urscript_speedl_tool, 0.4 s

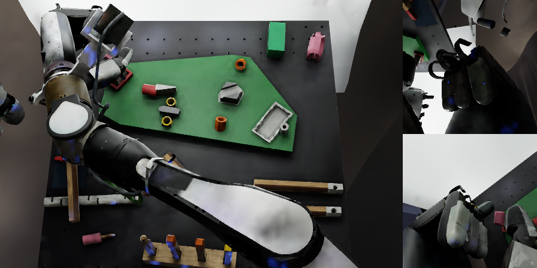R -156 730 448, 31 90 30, 65 3 -76, 20, tips 41 94 65, 42 47 70, 23 74 2, 36 73 -13, 47 71 -29. L -308 725 335, 77 64 1, -54 65 53, 30, tips 35 -99 76, 32 -42 79, 25 -73 17, 41 -70 5, 56 -67 -8. Camera 854, -3 93 37, 100 3 0

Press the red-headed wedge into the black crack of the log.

speedl(in_tool([0.014, 0.037, 0.027, 0.00, -0.54, 0.41]), a=5) # right
rq_move(183) # right
set_thumb([0.000, 0.000, 0.000]) # right
set_index([0.000, 0.000, 0.000]) # right
set_middle([0.000, 0.000, 0.000]) # right
set_ring([0.000, 0.000, 0.000]) # right
set_little([0.000, 0.000, 0.000]) # right
speedl(in_tool([0.000, 0.000, 0.000, 0.00, 0.00, 0.00]), a=5) # left
rq_move(160) # left
set_thumb([0.000, 0.000, 0.000]) # left
set_index([0.000, 0.000, 0.000]) # left
set_middle([0.000, 0.000, 0.000]) # left
set_ring([0.000, 0.000, 0.000]) # left
set_little([0.000, 0.000, 0.000]) # left
